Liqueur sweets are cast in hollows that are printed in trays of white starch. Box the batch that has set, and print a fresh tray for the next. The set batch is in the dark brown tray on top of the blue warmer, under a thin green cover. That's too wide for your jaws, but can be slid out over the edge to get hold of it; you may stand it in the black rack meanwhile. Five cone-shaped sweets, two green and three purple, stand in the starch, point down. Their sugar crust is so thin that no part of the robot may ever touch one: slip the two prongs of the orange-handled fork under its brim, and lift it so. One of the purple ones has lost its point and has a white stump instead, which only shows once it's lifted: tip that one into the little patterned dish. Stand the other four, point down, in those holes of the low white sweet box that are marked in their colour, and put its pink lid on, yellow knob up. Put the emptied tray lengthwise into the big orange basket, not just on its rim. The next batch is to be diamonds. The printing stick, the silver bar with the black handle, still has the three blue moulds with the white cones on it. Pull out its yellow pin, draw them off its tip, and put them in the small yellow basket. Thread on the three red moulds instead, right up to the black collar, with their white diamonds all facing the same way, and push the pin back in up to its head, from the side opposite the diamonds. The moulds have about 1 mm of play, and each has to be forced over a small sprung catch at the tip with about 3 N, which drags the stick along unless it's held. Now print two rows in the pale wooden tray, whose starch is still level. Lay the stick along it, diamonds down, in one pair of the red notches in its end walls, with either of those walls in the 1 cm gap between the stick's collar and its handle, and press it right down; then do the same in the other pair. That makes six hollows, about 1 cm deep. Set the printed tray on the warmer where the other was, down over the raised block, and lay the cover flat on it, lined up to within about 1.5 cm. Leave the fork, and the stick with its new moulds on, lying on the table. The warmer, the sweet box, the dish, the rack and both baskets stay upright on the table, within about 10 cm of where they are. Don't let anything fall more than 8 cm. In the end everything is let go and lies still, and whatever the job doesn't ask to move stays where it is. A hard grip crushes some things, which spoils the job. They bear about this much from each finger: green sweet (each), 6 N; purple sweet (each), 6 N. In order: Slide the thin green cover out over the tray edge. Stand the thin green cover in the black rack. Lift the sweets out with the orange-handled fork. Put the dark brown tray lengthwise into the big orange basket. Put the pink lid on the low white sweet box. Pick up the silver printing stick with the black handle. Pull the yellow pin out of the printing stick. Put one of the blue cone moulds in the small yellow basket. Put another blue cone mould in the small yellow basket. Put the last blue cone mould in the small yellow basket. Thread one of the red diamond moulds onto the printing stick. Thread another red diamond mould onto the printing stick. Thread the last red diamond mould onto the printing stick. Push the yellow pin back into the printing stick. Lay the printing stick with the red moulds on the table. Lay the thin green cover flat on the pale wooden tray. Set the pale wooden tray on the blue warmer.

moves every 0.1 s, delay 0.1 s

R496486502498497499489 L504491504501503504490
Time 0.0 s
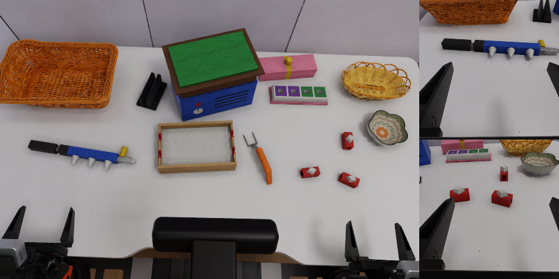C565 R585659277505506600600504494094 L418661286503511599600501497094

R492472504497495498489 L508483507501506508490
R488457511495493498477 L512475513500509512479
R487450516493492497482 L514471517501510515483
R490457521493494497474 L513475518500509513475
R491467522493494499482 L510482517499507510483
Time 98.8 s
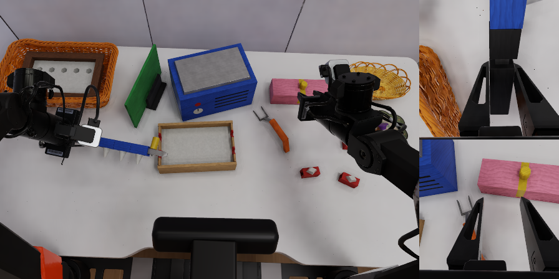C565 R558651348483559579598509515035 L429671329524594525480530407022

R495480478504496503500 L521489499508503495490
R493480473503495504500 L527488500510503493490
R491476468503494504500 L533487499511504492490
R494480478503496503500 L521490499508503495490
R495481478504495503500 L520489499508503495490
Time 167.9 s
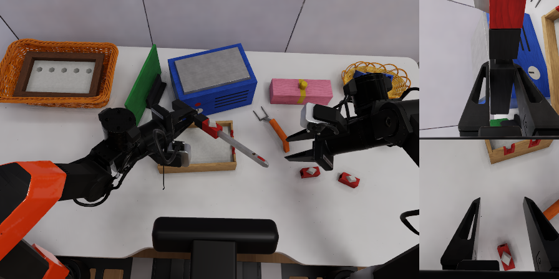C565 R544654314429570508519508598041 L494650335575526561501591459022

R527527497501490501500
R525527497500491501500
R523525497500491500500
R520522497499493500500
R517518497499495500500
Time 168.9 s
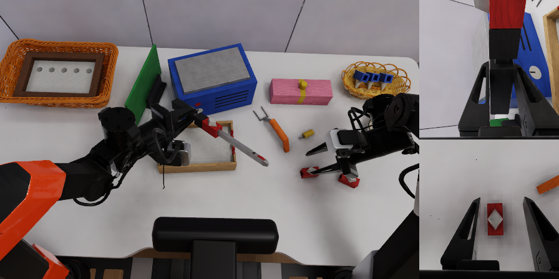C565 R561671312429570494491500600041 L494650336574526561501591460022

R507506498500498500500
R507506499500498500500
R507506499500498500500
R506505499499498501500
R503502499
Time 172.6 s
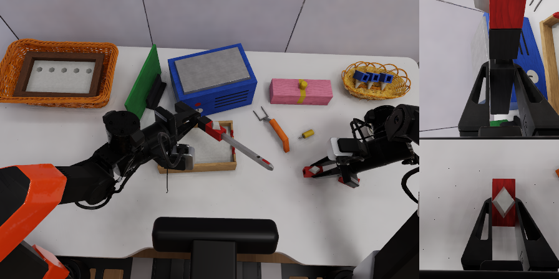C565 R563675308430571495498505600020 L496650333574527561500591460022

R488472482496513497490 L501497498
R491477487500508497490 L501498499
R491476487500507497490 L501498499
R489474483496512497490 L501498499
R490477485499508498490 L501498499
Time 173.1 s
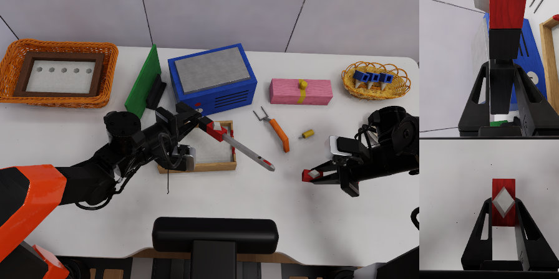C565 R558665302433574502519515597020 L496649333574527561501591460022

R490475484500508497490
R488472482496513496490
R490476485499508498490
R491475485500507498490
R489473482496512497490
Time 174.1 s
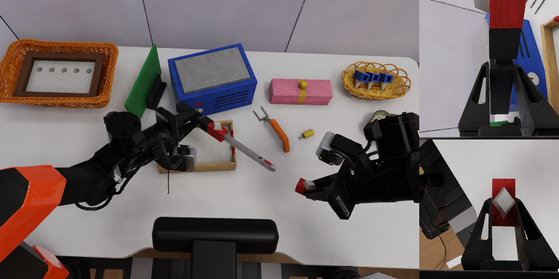C565 R547643289444581514556525579020 L496649333574526561501592460022

R487483500497508498490
R484483501498506499490
R487487501498504498490
R491492501498502499490
R493493501498502499490
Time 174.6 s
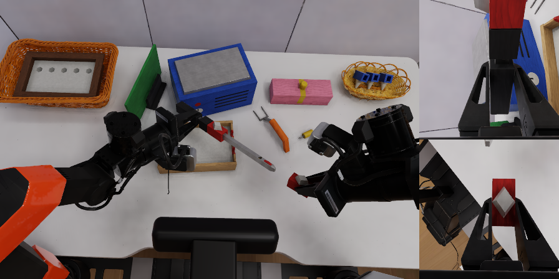C565 R542636290447583518566527570020 L496649333574526561501592460022

R494494500498503499490
R494493500499502499490
R495494500499502499490
R494494500499502499490
R494494500499502499490
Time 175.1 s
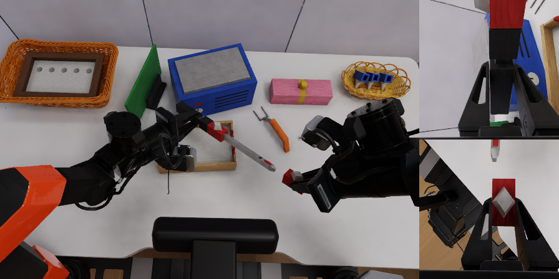C565 R539633290450584518570528566020 L496649333574526561501592460022

R495495500
R498497499
hold
hold
hold
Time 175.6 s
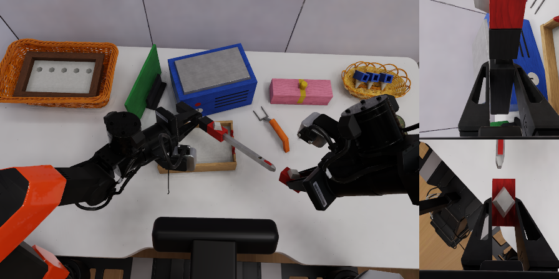C565 R537632291450585519571528564020 L496649333574526561501592460022

L502501500
L503502501
L505500499
L505499497
L505499496
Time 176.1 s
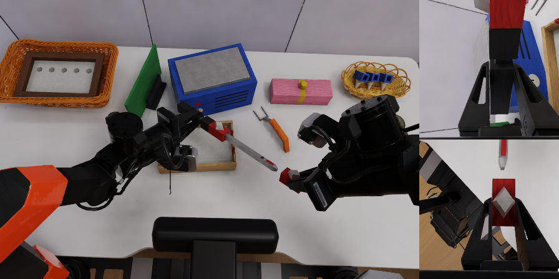C565 R537632290450585518571528565020 L497649332574526562501592460022

L503500498
hold
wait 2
L501499500
L501498499
L503498497
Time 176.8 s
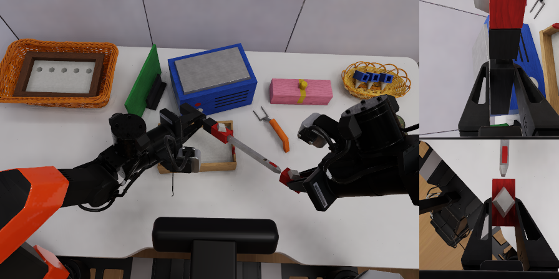C565 R537632290450585518571528565020 L499648332574526562501592460022

L505498496
L504498497
L503498497
L504498496
L504498496
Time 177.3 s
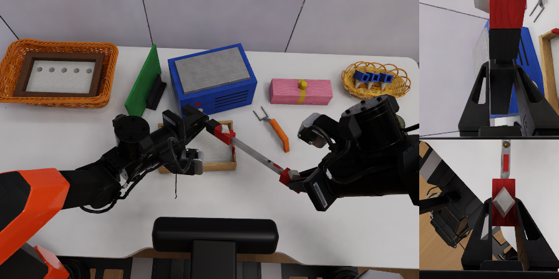C565 R537632290451585518571528565020 L500648330574526562501592460022

L502498498
hold
hold
hold
R496501504500501500490
R493503506
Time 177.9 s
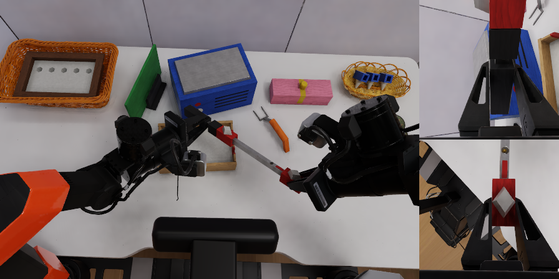C565 R537632290451585519572527564020 L501647329574526561501592460022

R491504508500501501490
R491505508
R489506509
R486506512
R485507513
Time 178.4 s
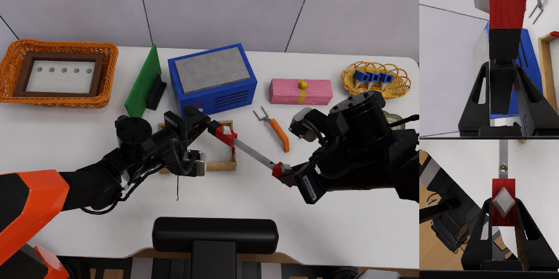C565 R534633294451585520573528563020 L501647330574527562501591460022

R485507513
R482508516
R479510519
R477511521
R477512521
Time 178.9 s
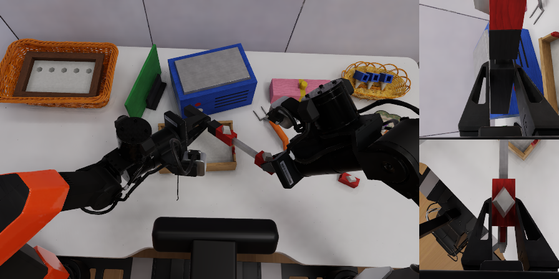C565 R526636301451585520573528563020 L501647330574526562501592460022

R478512521
R478512520
R483510516
R488507511
R494504505
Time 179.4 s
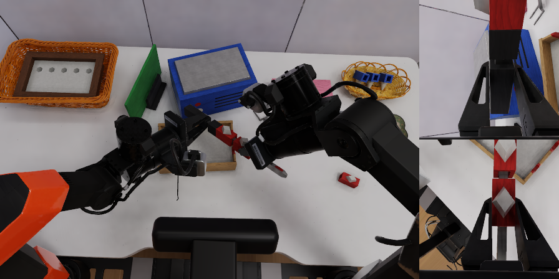C565 R518640310450585520572528563020 L501647330574526562501592460022

R497502502
R499501501500501500515
R499501501500501500515
R499501500500500500512
hold
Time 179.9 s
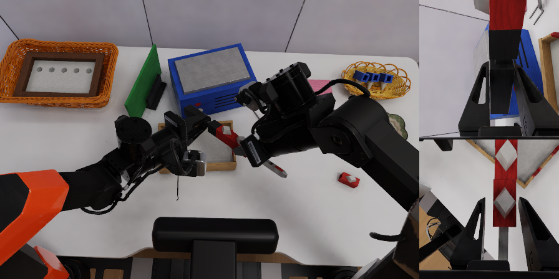C565 R516641311450585520573528563032 L501647329574526562501592460022

hold
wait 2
R503490502502501503500
R505480504505502505500
R514473505509502507500
R522470505511501507500
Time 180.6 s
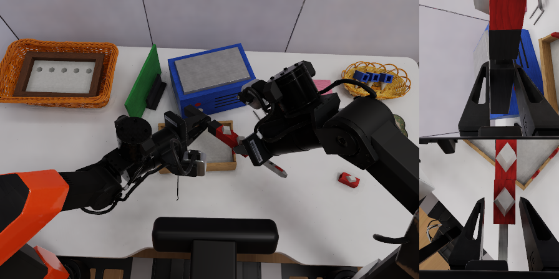C565 R517638311448582523572528563033 L501647330574526562501592460022

R533481501509499504508
R538491498507497502508
R538497498505498501505
R536503498505498501500 L496503503
R535510497505497500500 L492504506
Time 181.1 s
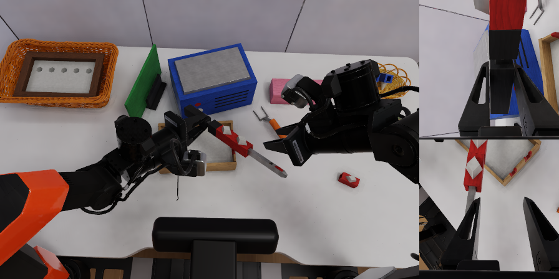C565 R532633312443576530567523571041 L501647329574526561501592460022

R533513497504498500500 L489506508
R531515497504498500500 L489506508
R531519497504498500500 L490506508
R531521497503498500500 L490505508
R531522498503498500500 L490506508
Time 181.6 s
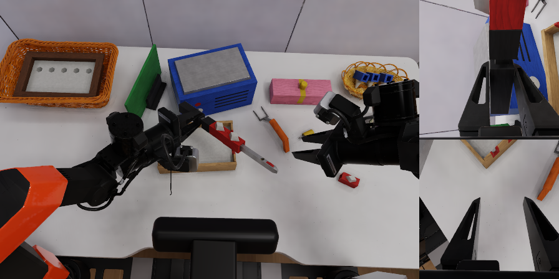C565 R547641310441574531561517577041 L497648333575526561502592460022

R531523498503498500500 L490506507
R530523498502498499500 L490506507
R530523498502498499500 L493504505
R530524498503498500500 L496502502
R529525498502499501500 L499502500
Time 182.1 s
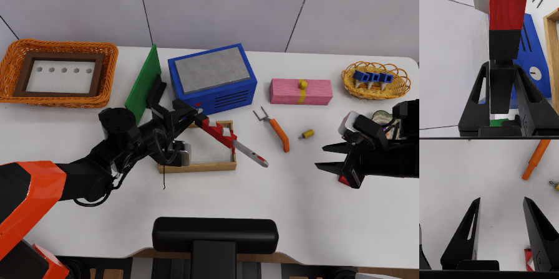C565 R561652309439573532555509583041 L494650335575526561502592460022

R529525498501499500500 L499502501
R530525498501498500500
R529524498501498501500
R528524497500499501500
R525522497500499501500
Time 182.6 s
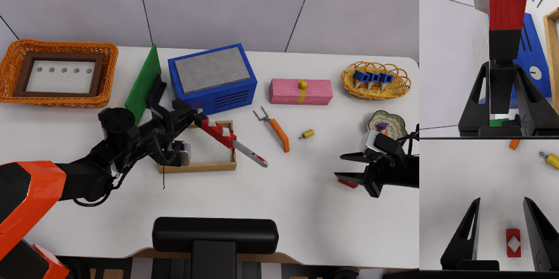C565 R575663308438571533549502587041 L494650335575526561501592460022

R521519498500499501500
R517516498
R512511498499500502500
R509508498
R509507499500500501500
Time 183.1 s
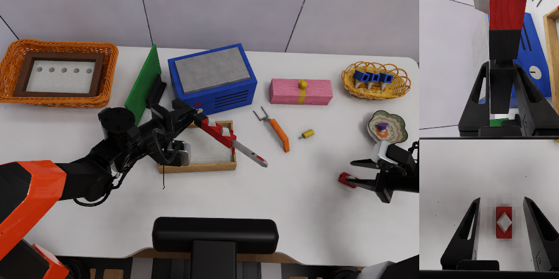C565 R583670307437570532546500589041 L494650336574526561501592460022

R508506499
R507505499500500501500
R507505499
R507505499500500500500
R507505500
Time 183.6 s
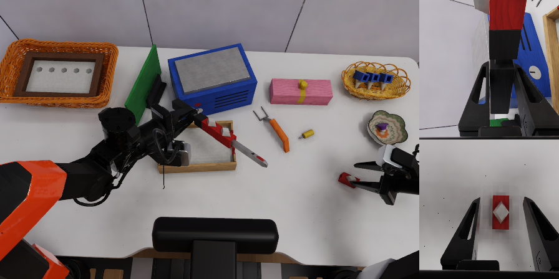C565 R587673307436570532545499589041 L494650336574526561501592460022

R505503500
R503502500
hold
hold
hold
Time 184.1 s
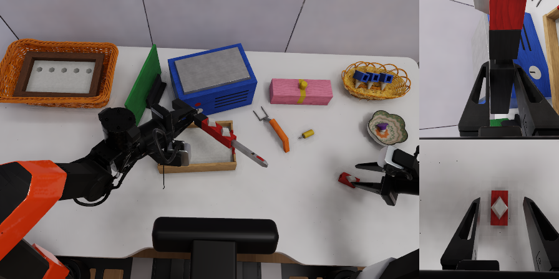C565 R588674307436570532545500589041 L494650336574526561501592460022

R501508499
R501515499
R501517498
R501514498
R500509498
R500508499
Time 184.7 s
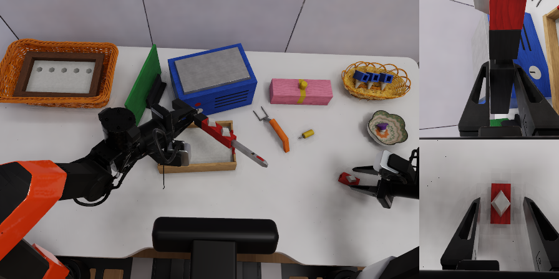C565 R588680306436570533545499589041 L494650336574526561501592460022

R500508500
R499508500
R499508499
R499508499
R499506500
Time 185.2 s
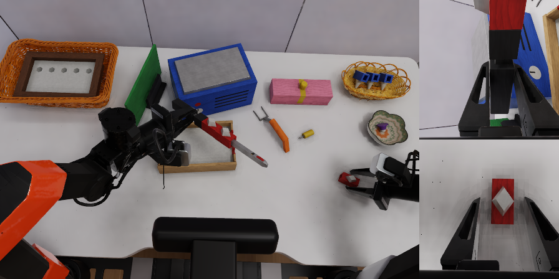C565 R588683306436570533545499589041 L494650336574526561501592460022

R499503500
hold
R500500500500500500460
R500500500500500500460
R500500500500500500473
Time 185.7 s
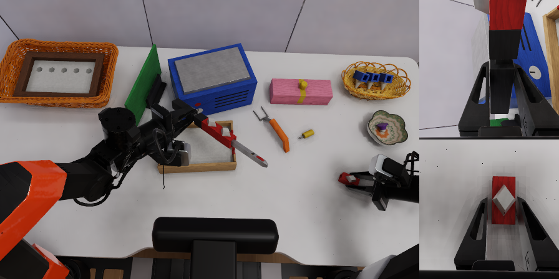C565 R588684306436570533545499589023 L494650336574526561501592460022

R500501500500500499481
R500500500500500499481
R500500500500500500481
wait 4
R498489499 L503498496
R497478498499501499490 L506496493
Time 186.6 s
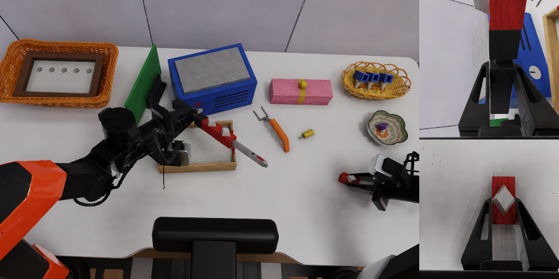C565 R588684306436570533546500589020 L494650336574526561501591460022

R488471497498502499490 L507494493
R480468495498503498490 L508493493
R479471493498502498490 L506494495
R478472493498503498490 L504494496
R475472492497504498490 L502495498
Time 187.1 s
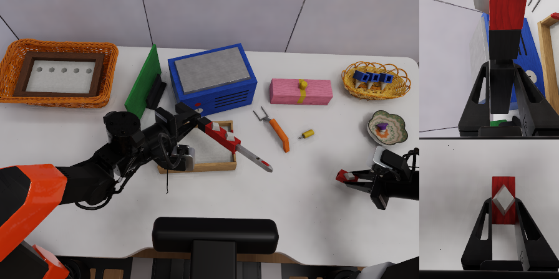C565 R581673304439573531551506586020 L496650333574527561500591459022

R472472491497503498490 L502495499
R472471490498503498490 L502496499
R472471490498503498490 L502496499
R473471490498502498490 L502496499
R472472490497502498490 L501496500
